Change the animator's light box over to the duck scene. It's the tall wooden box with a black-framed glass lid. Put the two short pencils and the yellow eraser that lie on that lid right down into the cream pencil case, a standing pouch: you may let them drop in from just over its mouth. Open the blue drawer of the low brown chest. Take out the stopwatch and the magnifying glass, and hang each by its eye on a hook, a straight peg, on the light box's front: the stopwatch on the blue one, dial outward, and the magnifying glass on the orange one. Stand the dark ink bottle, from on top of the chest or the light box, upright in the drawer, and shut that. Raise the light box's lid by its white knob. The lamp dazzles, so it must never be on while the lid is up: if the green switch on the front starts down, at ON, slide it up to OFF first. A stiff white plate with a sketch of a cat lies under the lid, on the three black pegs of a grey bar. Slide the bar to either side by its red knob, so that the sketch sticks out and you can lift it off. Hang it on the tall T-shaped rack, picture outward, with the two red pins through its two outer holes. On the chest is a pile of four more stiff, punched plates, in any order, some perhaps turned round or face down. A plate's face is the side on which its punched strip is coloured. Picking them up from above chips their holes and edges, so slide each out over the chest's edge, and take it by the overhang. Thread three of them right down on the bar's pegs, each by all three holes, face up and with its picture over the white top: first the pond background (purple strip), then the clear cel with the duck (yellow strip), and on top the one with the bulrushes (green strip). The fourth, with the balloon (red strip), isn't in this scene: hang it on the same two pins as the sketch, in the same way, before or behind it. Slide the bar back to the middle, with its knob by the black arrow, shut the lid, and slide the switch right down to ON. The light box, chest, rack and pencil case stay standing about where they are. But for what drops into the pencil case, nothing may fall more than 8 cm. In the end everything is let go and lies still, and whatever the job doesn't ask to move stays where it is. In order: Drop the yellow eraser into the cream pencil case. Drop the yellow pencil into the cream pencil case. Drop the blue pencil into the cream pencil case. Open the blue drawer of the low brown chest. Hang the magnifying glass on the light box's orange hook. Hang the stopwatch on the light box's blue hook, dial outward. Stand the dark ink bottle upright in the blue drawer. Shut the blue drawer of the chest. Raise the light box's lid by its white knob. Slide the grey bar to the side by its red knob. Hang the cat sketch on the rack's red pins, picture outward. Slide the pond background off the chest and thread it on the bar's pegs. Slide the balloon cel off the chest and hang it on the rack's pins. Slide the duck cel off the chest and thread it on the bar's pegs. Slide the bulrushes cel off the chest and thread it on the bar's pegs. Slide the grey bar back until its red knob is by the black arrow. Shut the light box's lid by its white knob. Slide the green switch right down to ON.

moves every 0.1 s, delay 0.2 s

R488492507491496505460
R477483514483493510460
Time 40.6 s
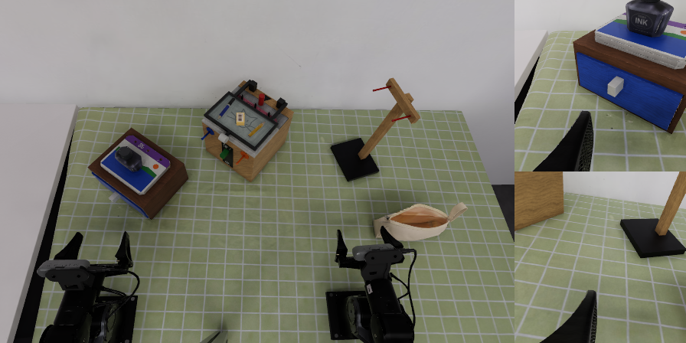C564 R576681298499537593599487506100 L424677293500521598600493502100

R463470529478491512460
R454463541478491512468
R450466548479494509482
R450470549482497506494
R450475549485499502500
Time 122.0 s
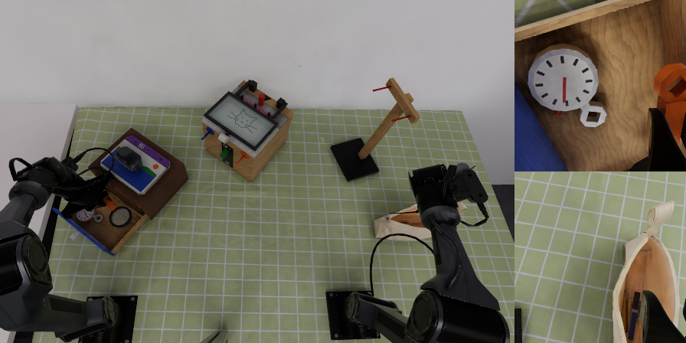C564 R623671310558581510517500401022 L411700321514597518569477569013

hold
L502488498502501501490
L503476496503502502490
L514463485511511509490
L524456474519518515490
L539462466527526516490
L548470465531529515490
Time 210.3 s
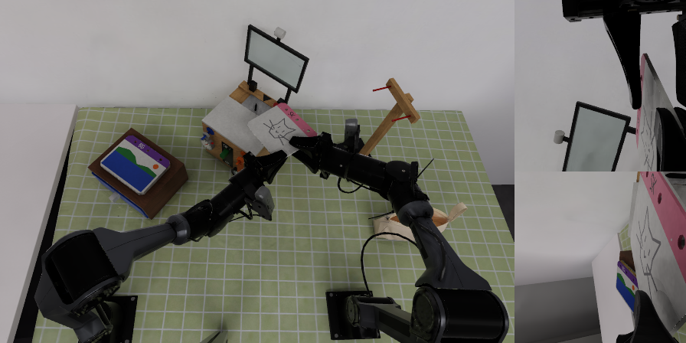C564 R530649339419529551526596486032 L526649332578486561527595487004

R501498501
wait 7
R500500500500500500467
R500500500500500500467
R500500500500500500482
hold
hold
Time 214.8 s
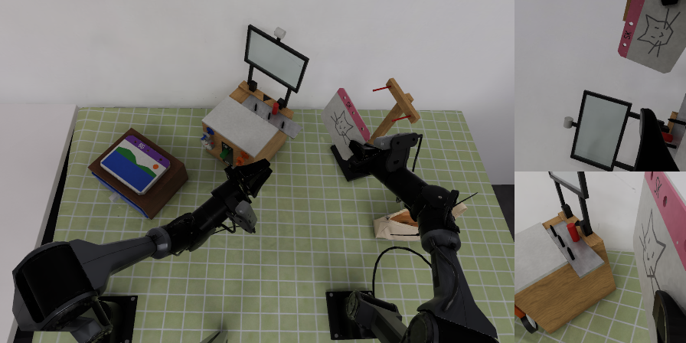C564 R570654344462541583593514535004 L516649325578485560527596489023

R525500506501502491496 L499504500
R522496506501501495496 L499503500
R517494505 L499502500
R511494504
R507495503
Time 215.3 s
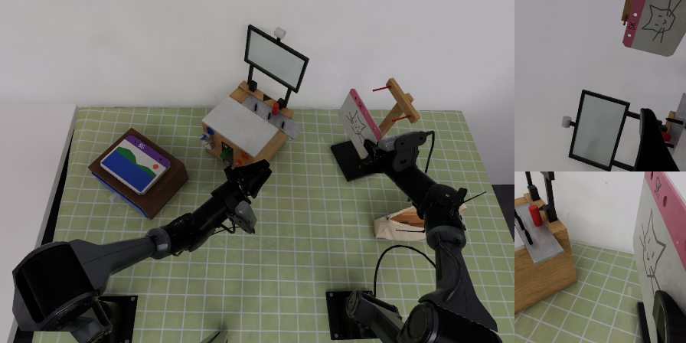C564 R580654347470543585594501533004 L516650325578486560527596488023

R506495502
R504496501
R504497501
R503497501
R502498501
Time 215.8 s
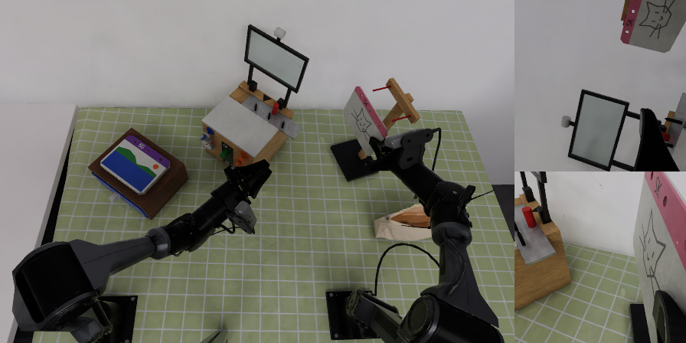C564 R582653348470543585594500534004 L516650325578486560527595488023

R501498501
R501498501
R501498501
R501498501
R501498501
R501498500
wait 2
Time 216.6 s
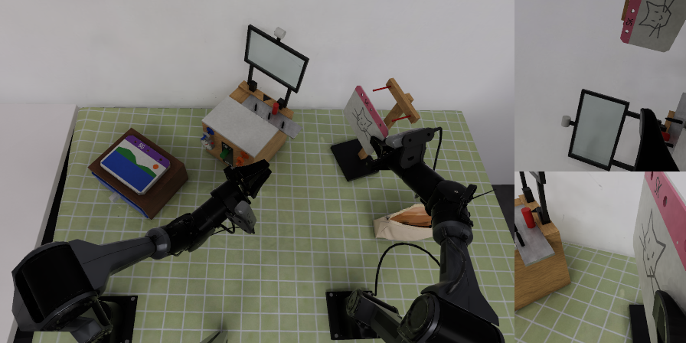C564 R582653348470543585594500534004 L516650325578486561527595488023

R503494500499501500496
R505490500499502500496
R508491501
R509495501
R508497501
R506499501
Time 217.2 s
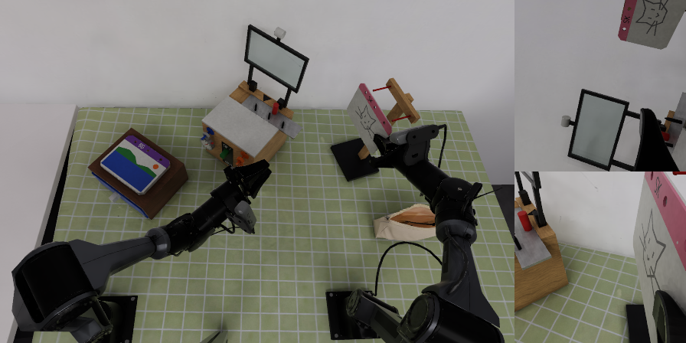C564 R584651348471544585595500532004 L516650325578486561527595488023

R505500501
R504500501
R503500501
hold
hold
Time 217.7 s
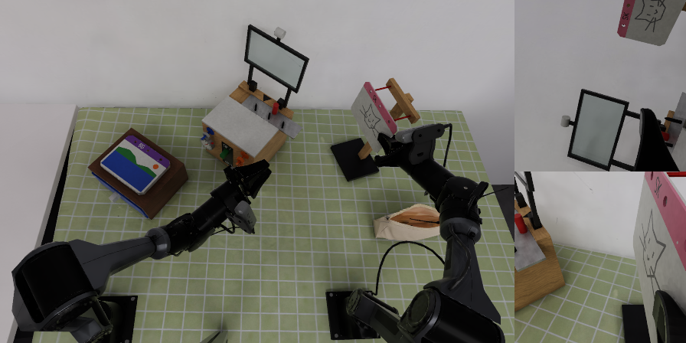C564 R586651349471544585595501532004 L516650325578486561527595487023

hold
R503499501
R506499502
R508500503500500499496
R505500502
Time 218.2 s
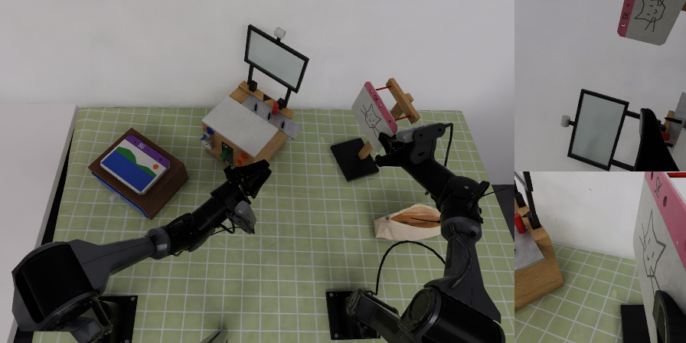C564 R587650349471544585595501532004 L516650325578486561527595487023

R505500501
R506500502
R508500502
R506500502
R506500502
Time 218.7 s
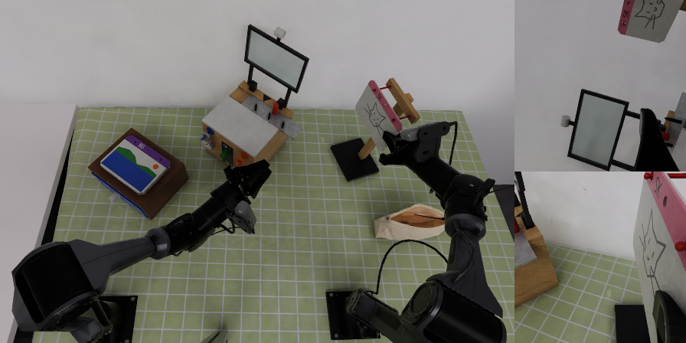C564 R590650350471544585595500532004 L516650325578486561527595487023

R506500502
R507500502
R505500501
R505500501
R506500502
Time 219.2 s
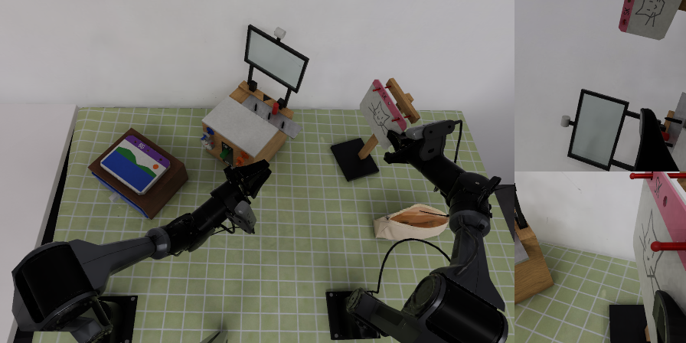C564 R593651351471544585595500532004 L516650325578486561527595487023

R508500502
R505500502
R505500502
R506500502
R505500501
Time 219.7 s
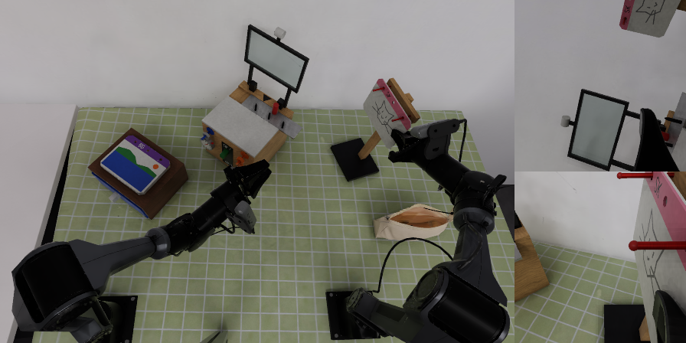C564 R595651352471544585595500532004 L516650325578486561527595487023

R504500501
R503500501
R503500501
R503500501
R502499500
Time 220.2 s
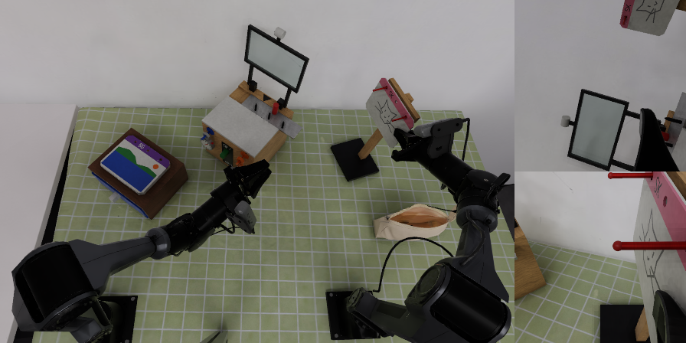C564 R597651353471544585595500532004 L516650325578486561527595487023

hold
hold
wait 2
R500500500500500500514 L493494513489495499507
R500500500500500500510 L485487525479490498507
R504494488500500500506 L470488539466485497500
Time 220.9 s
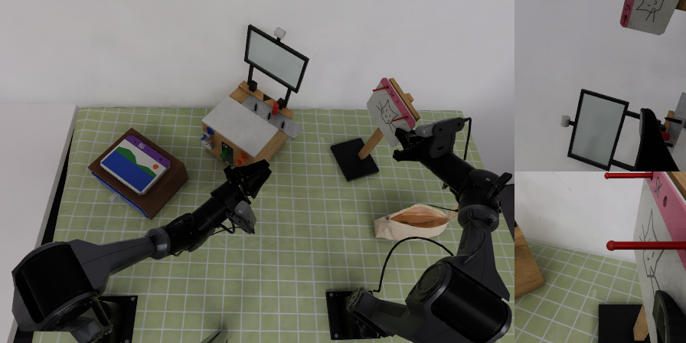C564 R598650353471544585595500532007 L516650325578488561526595486027

R507489475 L458493545458483497500
R509485467 L447507543454483499500
R508485464 L440518538453484500500
R490494474496499503500 L436526531456485501500
R473502484493499507500 L434529525459486501500
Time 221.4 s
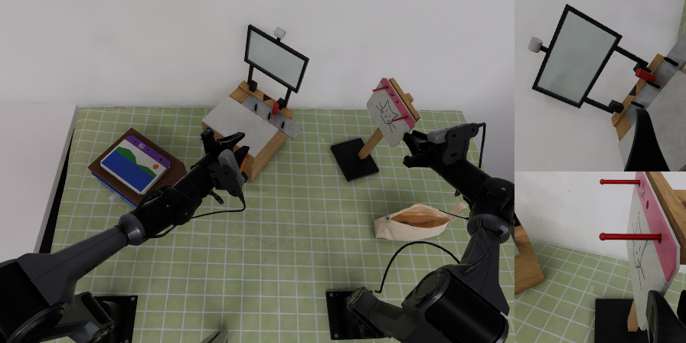C564 R601646346472543586595499532014 L500648341562519576536579450030

R450513495488499512500 L433529520463485500500
R433521501485499516500 L432528517466486500500
R426526501484501517500 L432530514467485499500
R428527500484504516500 L431531511469485498500
R429528496484506516500 L431529508471484496500
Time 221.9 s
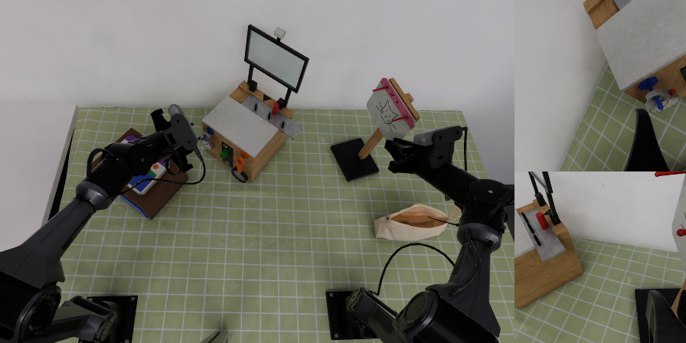C564 R584647341462549578592515535014 L469658351545560567551545426030

R429528494485507516500 L431528507472484494500
R430528491486508516500 L435526505475484493500
R431527490486509516500 L439524503477485492500
R431526490487510517500 L447521502481487492500
R431525490489512518500 L454518501484488492500
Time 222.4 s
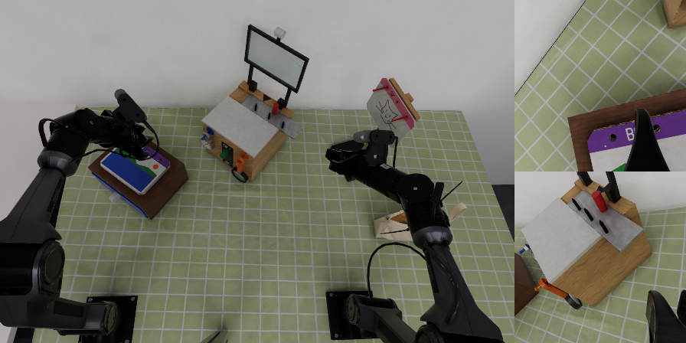C564 R549659338453557567586545523014 L436671354534581547572510432030

R431526491490513519500 L463516501487490493500
R430526492492513519500 L469514501490492493500
R430524492494513521500 L482516501494495495500
R430522491495513522500 L493519501496498496500
R430520490497513524500 L500520502
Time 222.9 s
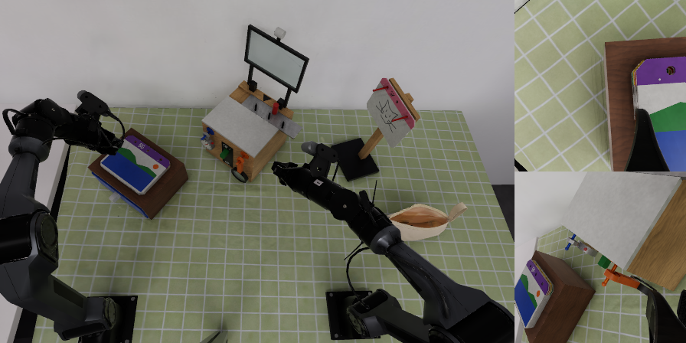C564 R517668332447554565573568503014 L418677354534586538582492444030

R429519489499512527500 L502520503
R430517486502510528500 L504516502
R432513484504508529500 L505512501
R439509482505506529500 L511507497
R445507481506504528500 L516504494
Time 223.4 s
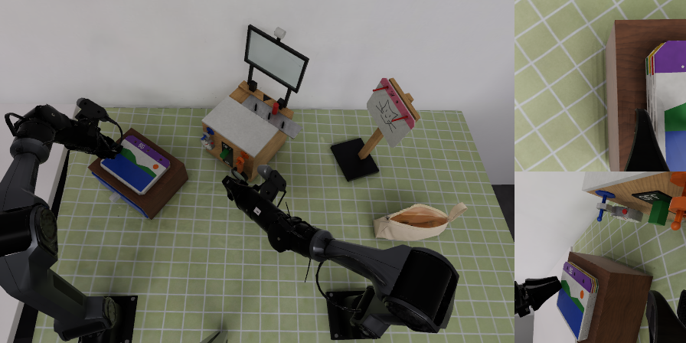C564 R490678327442542570549587489014 L418683353535587536583489445030

R456506481507503526500 L523503489
R463505481507501524500 L528503486
R470503485507500520500 L527502486
R474501488507499517500 L525502487
R479498496507499513500 L520502490
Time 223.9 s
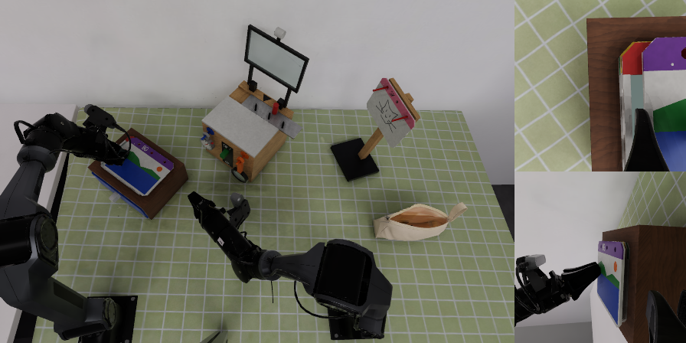C564 R469686318436516575514599491014 L424684349535586537583491445030

R483496501506499510500 L517502492
R487494504506499506500 L514502494
R491493504505499504500 L512502495
R494493504505499503500 L510502496
R497494503504499503500 L509501497
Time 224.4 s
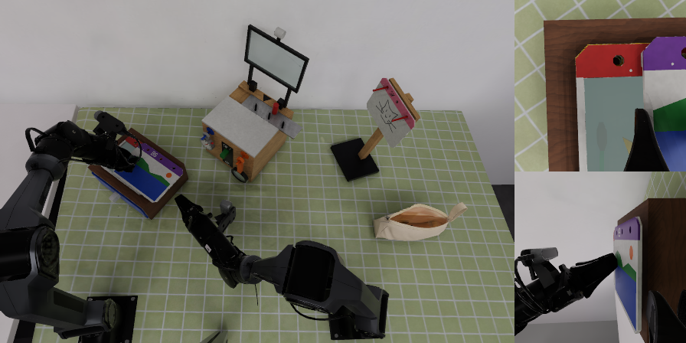C564 R461687319435505576503600495014 L430684345535586537583490445030

R498494502504499502500 L509501497
R498494502503499502500 L508501498
R499494501503500502500 L507501498
R499495500503500502500 L507501498
R500496499503499501500 L506496499
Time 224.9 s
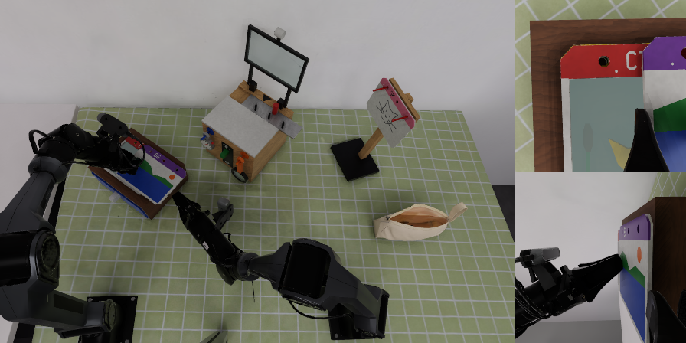C564 R460687320435503576501600497014 L431684344535586537583490445030

R500495499503500501500 L504490500
R501495499503500501500 L496483499500499498500
R501495499503500501500 L487478497501497498500
R501495498503500501500 L478477493500493496500
R501495498503499501500 L472479491501491495500
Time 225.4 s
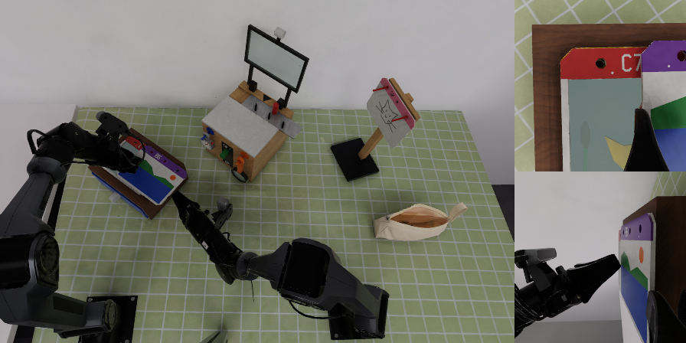C564 R460687320435503576501600497014 L431681344535586537583489446030

R501495498503499501500 L475482490501491495500
R501496499 L480484491501493495500
R501495499 L486488491500495495500
R501495499 L489491492500496495500
R501496499 L493493494500497496500
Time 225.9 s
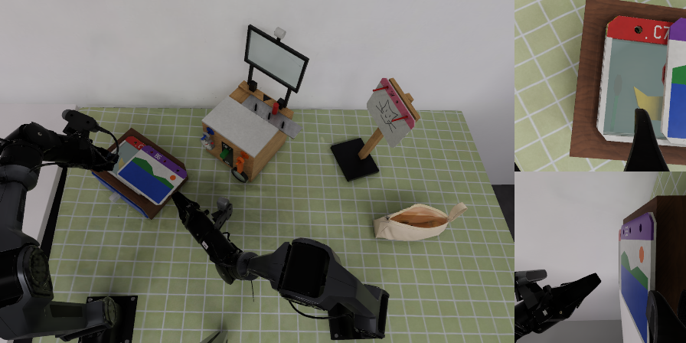C564 R460687320434503575501600497014 L419673340533584543590486458030

R501496499 L495494495500498497500
R501496498 L498496496
R501496498 L499497497500500498500
R501495498 L500498498
R501495499 L501498498501500498500
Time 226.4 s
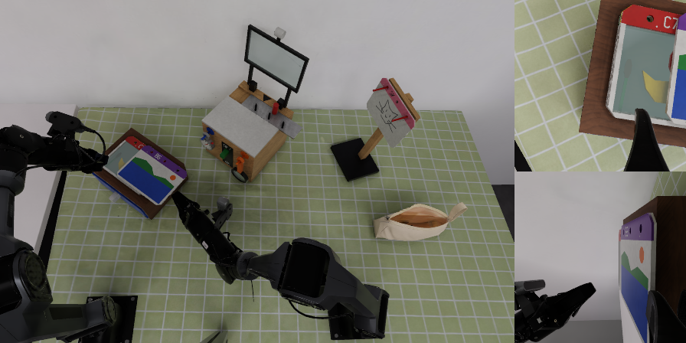C564 R460687320434503575501600497014 L415671338533583545591484462030

R501496498 L502498498
R501496498 L503498499
R501496498 L503499500
R501495498 L503499500
R501496498 L503499500
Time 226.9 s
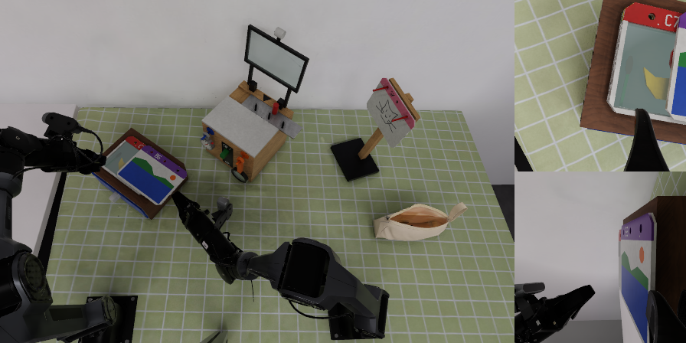C564 R460687320434503575501600497014 L415671337533583546592483464030

R501497499 L503499500
R501498498 L503499500
R501498498 L503499500
R501498499 L503499500
R501499499 L502500500
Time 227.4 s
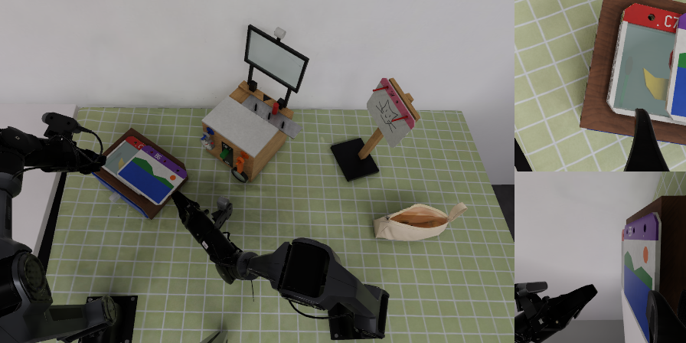C564 R460686320434502575501600498014 L415670338534582546591483463030

R501498499
R501498498
R501499499
R501498499
R501498499
R501499498
R501499499
R501498499
R501498499
R501498498
R501499498
R501498499
R501498499
R501498499
R501498499
R501498499501500500512
R501499499501500500512
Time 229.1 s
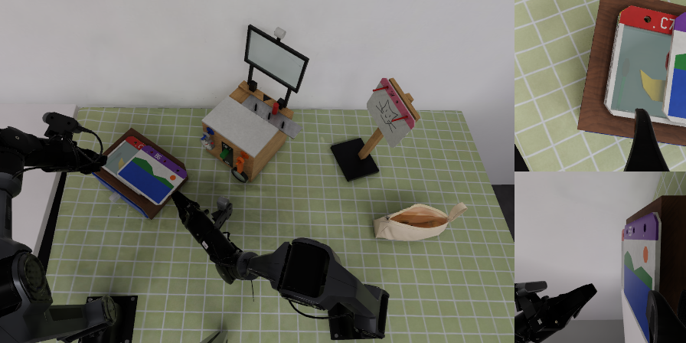C564 R460686320434502575501600498014 L415670338535582546591482463030

R501500499501500500506
hold
hold
hold
R497500505
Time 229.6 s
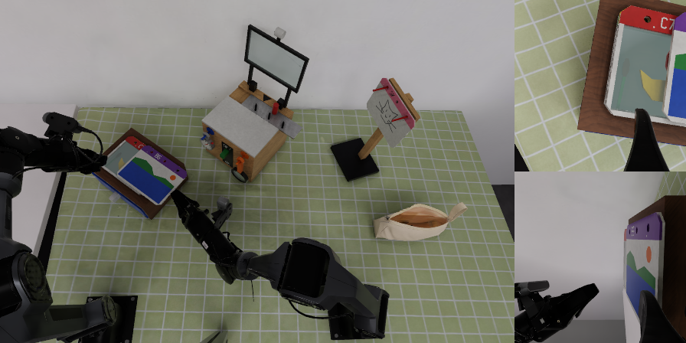C564 R460685320434501575500600499025 L415670338535582546591482463030

R492499512501500500500
R490498515
R489497515501500500500
R491498511
R492499509
R494500507501499499500
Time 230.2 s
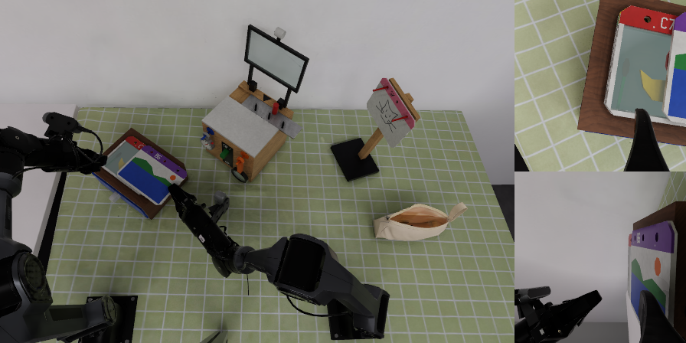C564 R457685325435499576499600501025 L415670338535582546591482463030

R494500505
R495500504
R496500503
R497500502
R497500502
